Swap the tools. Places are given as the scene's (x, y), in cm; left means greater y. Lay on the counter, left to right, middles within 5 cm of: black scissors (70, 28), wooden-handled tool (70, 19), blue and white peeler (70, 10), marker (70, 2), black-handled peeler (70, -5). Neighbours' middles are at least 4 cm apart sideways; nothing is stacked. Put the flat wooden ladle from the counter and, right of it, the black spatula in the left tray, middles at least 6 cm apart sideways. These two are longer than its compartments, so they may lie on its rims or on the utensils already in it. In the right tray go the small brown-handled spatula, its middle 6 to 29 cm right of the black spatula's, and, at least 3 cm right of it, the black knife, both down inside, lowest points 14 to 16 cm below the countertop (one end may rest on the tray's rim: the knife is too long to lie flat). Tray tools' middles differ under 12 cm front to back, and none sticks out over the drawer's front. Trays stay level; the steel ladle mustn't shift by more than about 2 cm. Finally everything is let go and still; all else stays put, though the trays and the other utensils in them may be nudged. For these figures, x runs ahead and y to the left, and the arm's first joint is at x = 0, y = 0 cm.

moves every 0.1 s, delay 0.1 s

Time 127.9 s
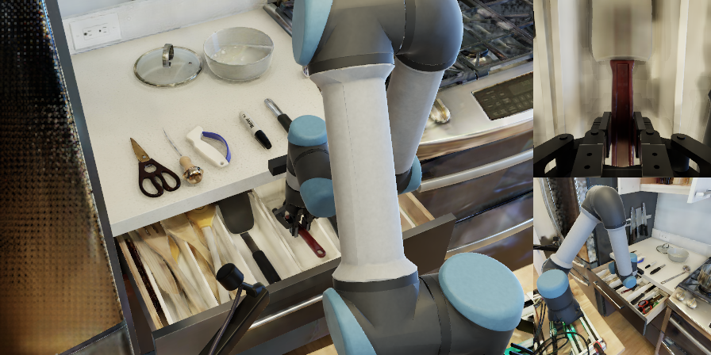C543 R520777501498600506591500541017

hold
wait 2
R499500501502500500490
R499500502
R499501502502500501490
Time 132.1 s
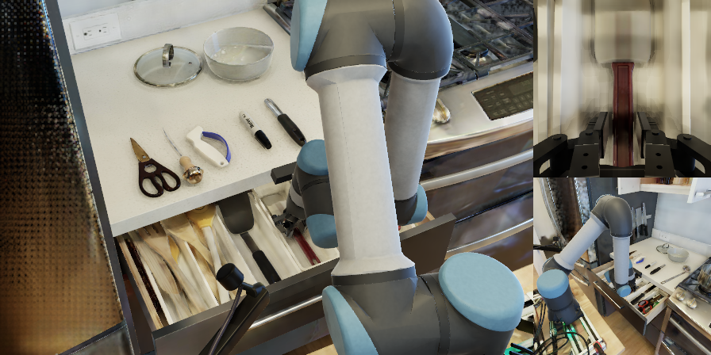C543 R517782505489596525591500541025

hold
hold
hold
hold
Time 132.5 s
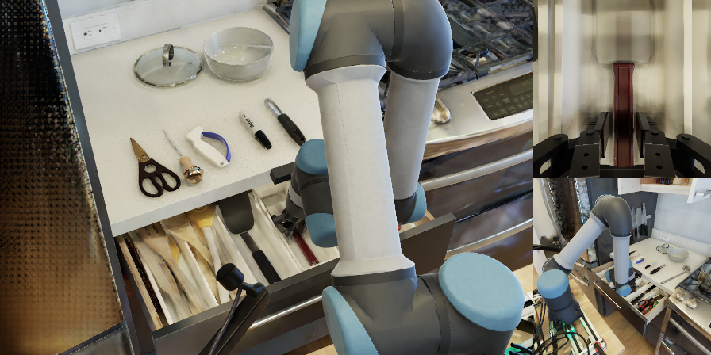C543 R517781505489596525591499541024

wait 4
R501486498
R502472496
R503454494500500500540
R503447492499499500540
R502442490497499499540
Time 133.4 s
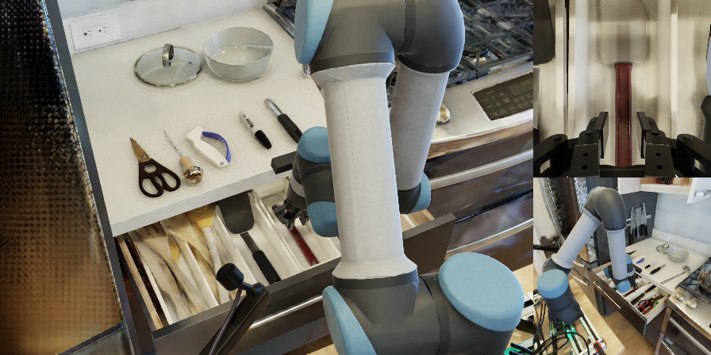C543 R518768503489596524591500541037

R501442488495499498540
R500442488495500497536
R500442487495500497523
R500442488495500497511
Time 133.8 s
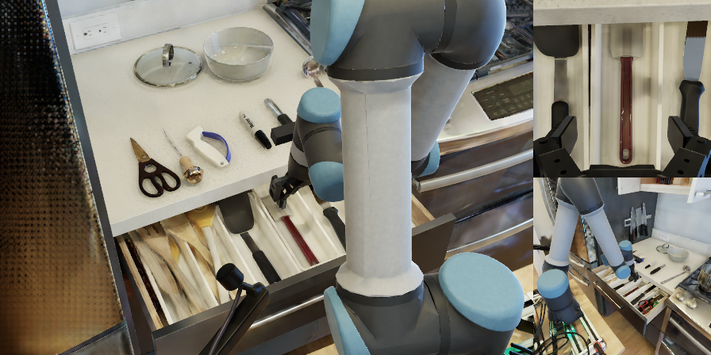C543 R518747498492598518591500542085

R500442489494499498500
R500441489495499498500
R500441489495499497500
R500441489495499497500
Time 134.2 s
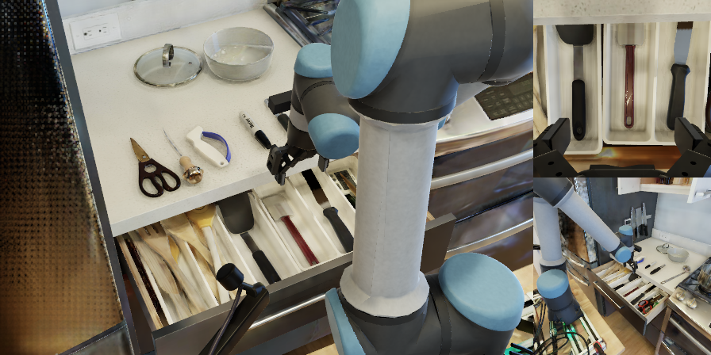C543 R519725494495599510590500543085

R500442490495499497500
R500442489495500498500
R500443489495500497500
R500453491496500498500
